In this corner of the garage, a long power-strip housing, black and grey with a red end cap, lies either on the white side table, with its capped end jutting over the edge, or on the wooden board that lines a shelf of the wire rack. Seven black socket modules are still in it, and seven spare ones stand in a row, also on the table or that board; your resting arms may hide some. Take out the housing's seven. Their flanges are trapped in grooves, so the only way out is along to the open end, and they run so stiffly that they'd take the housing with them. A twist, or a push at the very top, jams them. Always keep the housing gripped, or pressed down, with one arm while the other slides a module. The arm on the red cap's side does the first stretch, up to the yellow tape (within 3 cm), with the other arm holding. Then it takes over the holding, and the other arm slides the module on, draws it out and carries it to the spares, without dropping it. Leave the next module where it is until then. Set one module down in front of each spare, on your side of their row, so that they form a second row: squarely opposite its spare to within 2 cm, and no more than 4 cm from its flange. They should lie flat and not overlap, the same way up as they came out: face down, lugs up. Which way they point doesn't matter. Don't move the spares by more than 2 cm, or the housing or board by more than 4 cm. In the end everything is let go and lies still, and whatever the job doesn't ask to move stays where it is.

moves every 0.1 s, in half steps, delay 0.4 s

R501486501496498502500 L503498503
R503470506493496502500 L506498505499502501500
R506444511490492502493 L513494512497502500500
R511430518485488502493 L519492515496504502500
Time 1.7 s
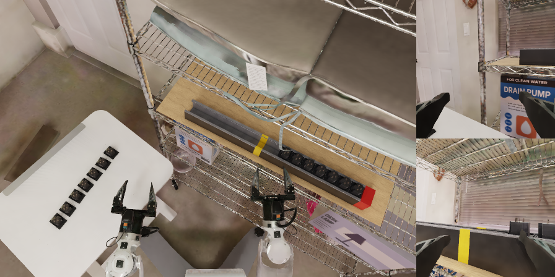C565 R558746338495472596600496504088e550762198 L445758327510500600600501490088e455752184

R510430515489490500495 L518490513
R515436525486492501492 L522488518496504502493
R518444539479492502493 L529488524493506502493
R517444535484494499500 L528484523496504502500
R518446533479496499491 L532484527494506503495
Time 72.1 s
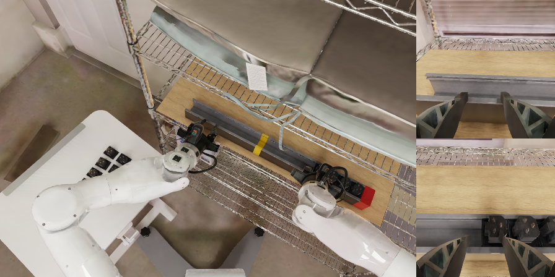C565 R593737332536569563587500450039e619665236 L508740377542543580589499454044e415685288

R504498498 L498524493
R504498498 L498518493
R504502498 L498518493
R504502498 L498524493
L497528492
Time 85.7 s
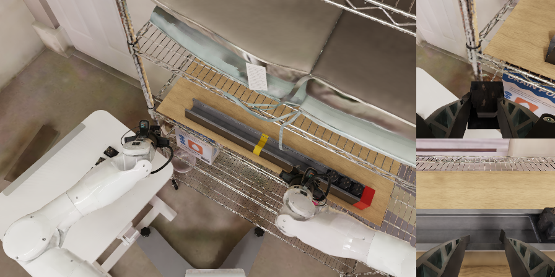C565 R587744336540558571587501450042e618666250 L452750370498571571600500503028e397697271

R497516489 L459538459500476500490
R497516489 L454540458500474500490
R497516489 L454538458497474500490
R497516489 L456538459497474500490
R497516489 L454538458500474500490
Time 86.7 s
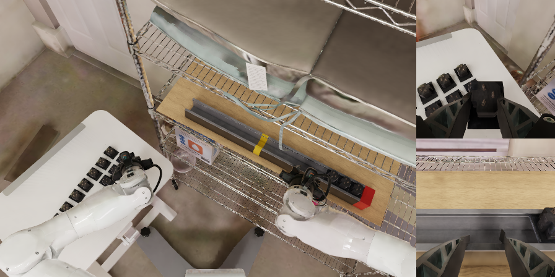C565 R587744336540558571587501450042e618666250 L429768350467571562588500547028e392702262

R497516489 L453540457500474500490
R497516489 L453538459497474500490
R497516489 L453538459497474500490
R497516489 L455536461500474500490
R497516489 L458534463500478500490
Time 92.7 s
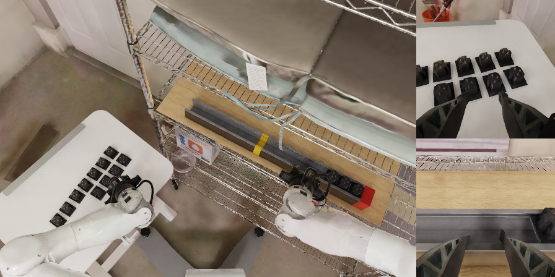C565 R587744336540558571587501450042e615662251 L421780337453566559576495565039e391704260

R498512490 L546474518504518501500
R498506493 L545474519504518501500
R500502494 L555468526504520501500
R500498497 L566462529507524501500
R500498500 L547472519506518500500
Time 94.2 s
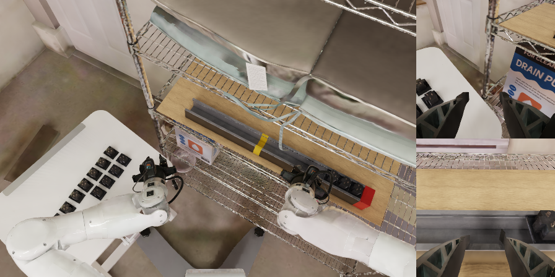C565 R587740335539562568587500451042e616662247 L459759353489556582598493518044e397700270

R510494493497500503500 L562460527507524501500
R507496493 L542472520504516501500
R510498493 L542474520504516501500
R515500490497500503500 L555470523504520501500
R517500488 L562462527507522501500
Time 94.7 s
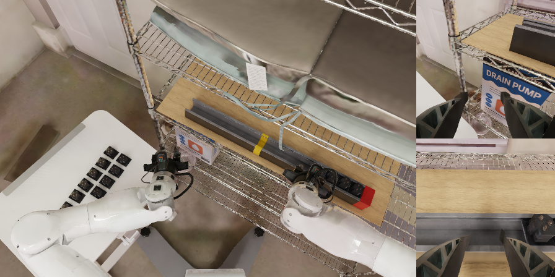C565 R589738334538565566587499451042e617663243 L473751359504551586600494499044e400698275

R512500492 L542470520504516501500
R514500491497500500500 L542472520504518501500e509504511
R521500486496500502500 L553470525506522503500e513506515
R525500485 L561468529507524501500
R517500491 L539478520504514501500
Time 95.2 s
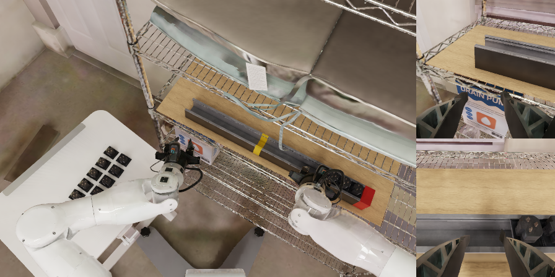C565 R592737332537566565587500450042e619665236 L485744363518548586598495483044e403696279

R517500491497500503500 L538486527504512501500
R522500488 L554490536504518501500
R529498486496502502500 L557490542506520503500
R525498488 L544504541506516503500
R521498489 L534518537504512501500e525522520
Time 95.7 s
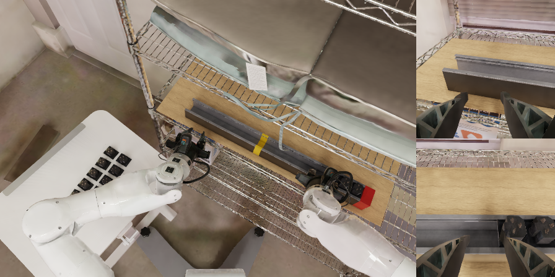C565 R597737329536568564587500451042e619665230 L498739369532545583594497466044e407696283

R517498491499500501500 L525526532501510501500e520524516
R511500494 L518516522500506500500
R508500497 L506516508
R506500497 L500520497
R506498497499500501500 L498522496
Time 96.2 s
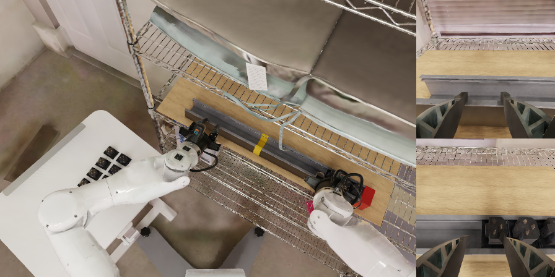C565 R603736327536570562587500451042e617663224 L509741378543542580588500452044e413698288

R504500498 L498516496
R504500498 L498518496
L497524494
R503500497 L495528493
Re493490499 L494532492
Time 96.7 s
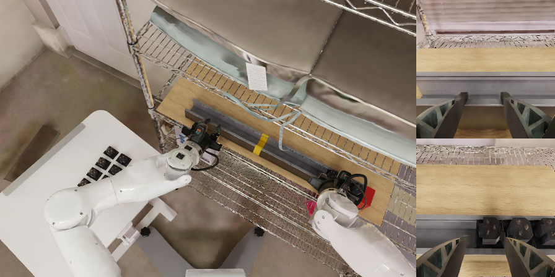C565 R604736326535570562587500451042e616662221 L510744379544541580588500452044e414700289

L494532492
L494532492494500503500
L494530492494500503500
L494530492493500505500
L494532492493500505500
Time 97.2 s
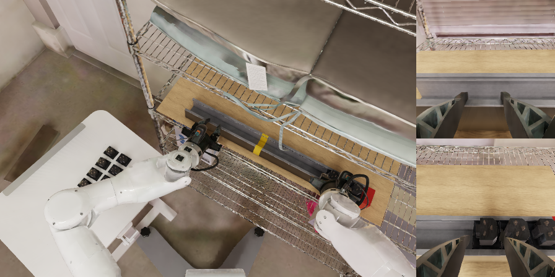C565 R605736326535570562587500451042e616661220 L510744379544539581588500452044e414701289

L494532492493500505500
L494530492493500505500
L494530492493500505500
R504506504 L494532492493500505500
R507512510 L494532492493500505500
R513520518 L494530492493500505500
R516528523 L494530492493500505500
R516528523 L494530492493500505500
R515524519 L494532492493500505500
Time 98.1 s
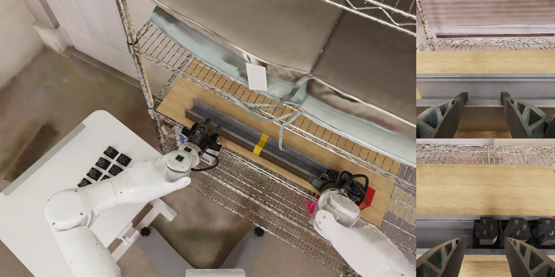C565 R605737326535570562587500451042e616662222 L510744379545539581588500452044e414701289

R509512514500502500488 L494532492493500505500
R505506507500502500488 L494530492493500505500
R488502513500500500492e502500521 L494530492493500505500
R470500521e504506537 L494532492493500505500
R450500530 L494532492493500505500
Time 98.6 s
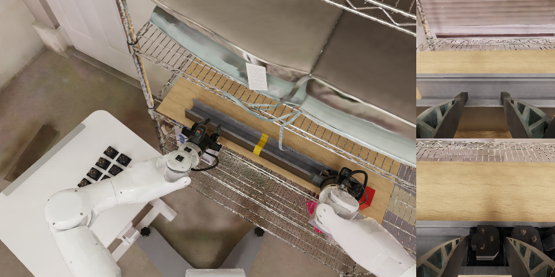C565 R609743331535571561587500450037e619664228 L510744379545539581588500452044e414701289

R441500535 L494530492493500505500
R439500536 L494530492493500505500
R439498539 L494530492493500505500
R439498539 L494530492493500505500
R438498538 L494532492493500505500
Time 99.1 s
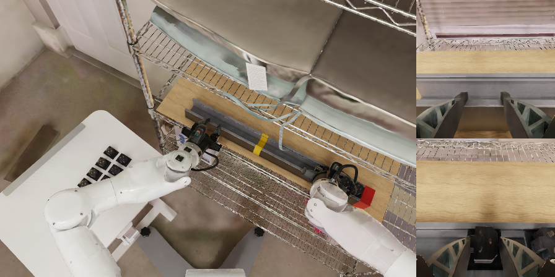C565 R600743336536571561587499450030e619666238 L510744379545539581588500452044e414701289

R438498538 L494532492493500505500
R439498539 L494530492493500505500
R439498539 L494530492493500505500
R439498539e467508565 L494530492493500505500
R439498539e470520562 L494532492493500505500
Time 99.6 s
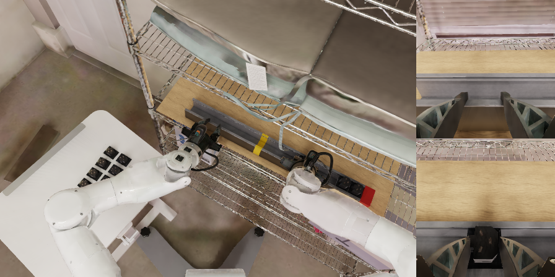C565 R584744345535571561587500450030e612663257 L510744379545539581588500452044e414701289

R438500541 L494532492493500505500
R436498539 L494530492493500505500
R439496539 L494530492493500505500
R439496539e464524551 L494530492493500505500
R443496538e469532548 L494530492493500505500
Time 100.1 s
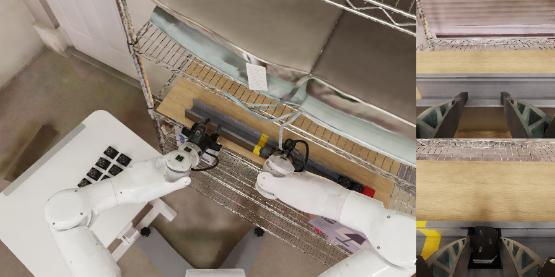C565 R568744355535571561587500450030e602662273 L510744379545539581588500452044e414701289

R445498536 L495530490493500505500
R468496522501500501519 L495532490493500505500
R492498509501500501519 L494530492493500505500
R497490492500500500512 L497520494493500505500
R489480479 L497510497493500505500
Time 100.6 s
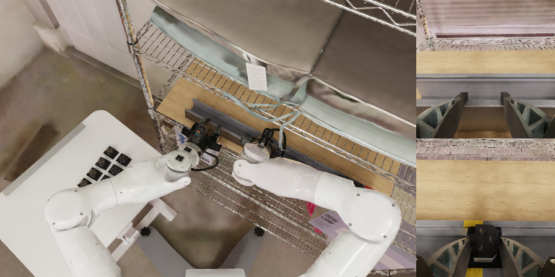C565 R553744363535571561587500450030e592665284 L510744379545539581588500452044e414701289

R484468464e512494490 L499488499494500503500
R484462453e515492484 L499468501
R515476454504500498500 L508460497497500503500
R545492460507500498500 L518462492496500502500
R565506462506500497496 L536480479490500505500
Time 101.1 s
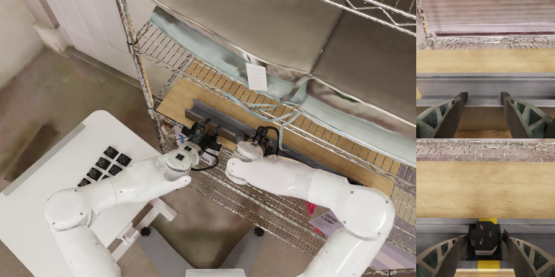C565 R550740360535571561587499450048e592664284 L510744379544542579587500452044e414700289

R565506465504500496500 L544488473486500509500
R567506466504500496500 L553490470483502509500e539498525
R542504479 L531490485493500505500e522504515
R540506477503500497500e523492464 L532494483492500503500
R556504472506500497500e532494448 L540498474485500508500
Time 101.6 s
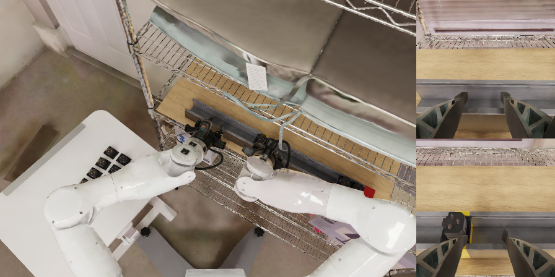C565 R559737350537568564587500450045e601664275 L515738375542550576588500452044e418696291

R567506466506500497500 L555488470483502509500
R539504479 L532490486492500506500
R537506477501500499494 L536494484493500505500
R554504474506500497494e536516441 L546498477490500507500
R560508468e538522432 L557492471492502506500e553504519
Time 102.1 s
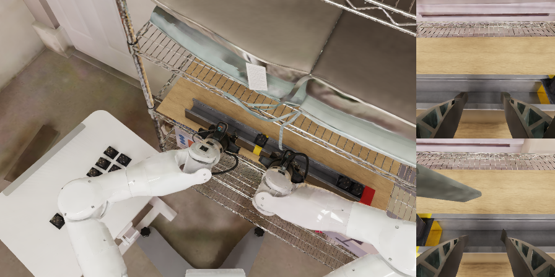C565 R573738343538564567587500450045e610665264 L525737368538562569588499452044e427694296

R542508476501500499500 L551494477494500503500e549510515
R526510486 L550500475494500500500
R518510489501500499500 L544498478496500502500
R515508492e501492484 L535498486
R507514493e491480495 L529496489
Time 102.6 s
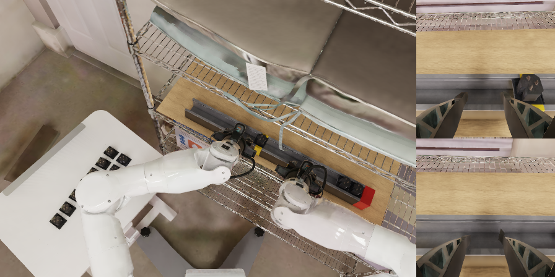C565 R585739337539561569587500450040e618669252 L536736363535568564588500452044e437693300

R503516494 L522498491499500501500
R500516494 L518496492
R498514496 L515496495
R497512497e489482509 L515498495
R497512497e486478509 L515498492
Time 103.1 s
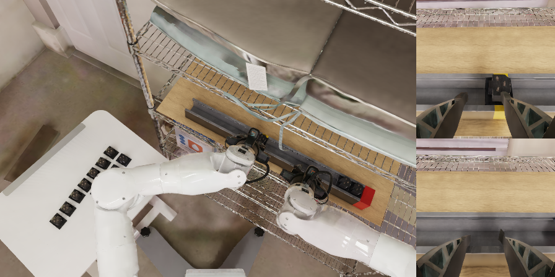C565 R587742335540560569587500450040e619669249 L545737359535570563588500452044e445693302

R500516494 L514498494497500500500
R501518493 L513498495
R501516493 L506496500e507510501
R500516492 Le504510501
R500516492
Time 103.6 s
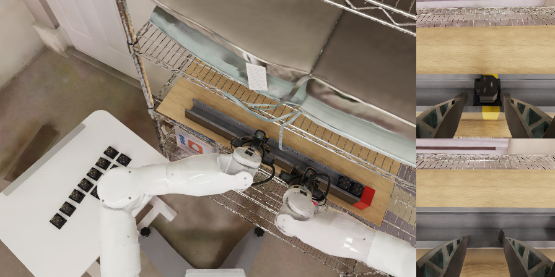C565 R587744336540559570587500450039e618667250 L548737357534571562588500452044e449693303

R500516492
R501516490
R501516490
R501516490
R501516490
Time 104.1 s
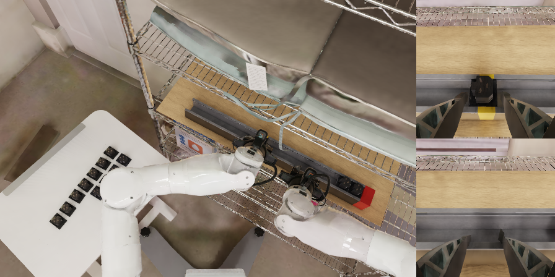C565 R587744336540558571587500450039e618667251 L549736357534571562588500452044e450694303

R501516490 L499504507
R501516490 L499510513
R501516490 L504522523
R501516490 L509530525
R501516490 L509532525
R501516490 L511528521
R501516490 L505518513500500500484
R501516490 L503510506500500500484
R501516490 L479504514500500500491
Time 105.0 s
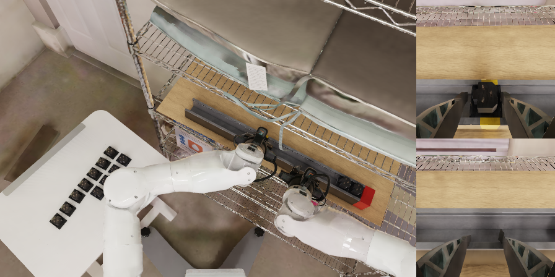C565 R587744336540558571587500450039e618667251 L551741362535571562588499452044e452696303

R501516490 L457504523
R501516490 L438504535
R501516490 L433502537
R501516490 L431502537e453516492
R501516490 L453500524e470518494
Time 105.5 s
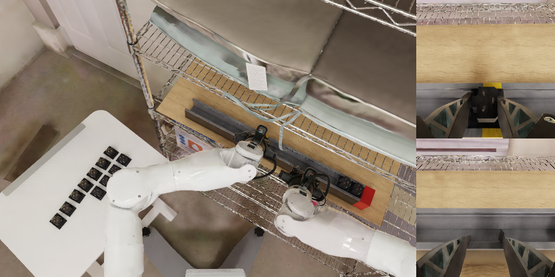C565 R587744336540558571587501450039e618667251 L548743366535571562587499451029e450697303

R501516490 L457502523
R501516490 L447500530
R501516490 L428500540
R501516490 L451500526
R501516490 L451500526
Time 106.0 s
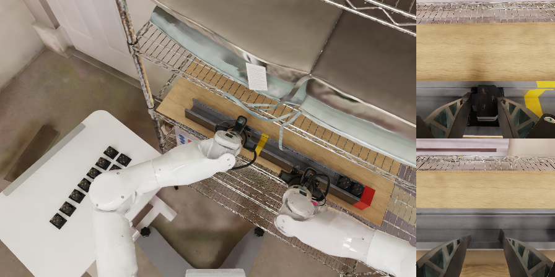C565 R587744336540558571587501450039e618667251 L535743373535571561587499451029e440699301

R501516490 L445500530
R501516490 L427500541
R501516490 L453500527
R501516490 L453500527
R501516490 L443500532
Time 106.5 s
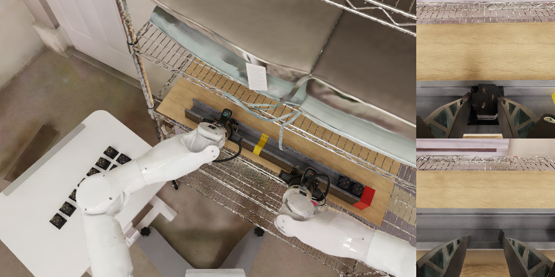C565 R587744336540558571587501450039e618667251 L521743381535571561587499451029e432699299

R501516490 L424500541
R501516490 L450500527
R501516490 L451500526
R501516490 L443500529
R501516490 L425500540
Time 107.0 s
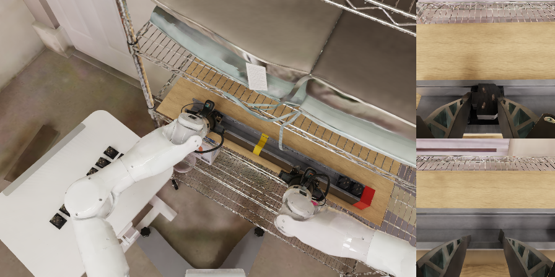C565 R587744336540558571587501450039e618667251 L507744388535571561587499451029e426698296

R501516490 L453500524
R501516490 L451500526501498501495
R501516490 L443498532
R501516490 L440500532
R501516490 L442500533500496500486
